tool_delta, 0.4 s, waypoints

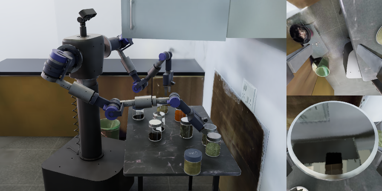R 395 801 1537, 70 71 -7, -9 -1 -100, 90. L 201 777 2206, 0 100 -1, -37 -1 -93, 90. Camera 873, 0 34 94, 100 0 0

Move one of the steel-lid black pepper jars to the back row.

R508501473500500500499 L498499502
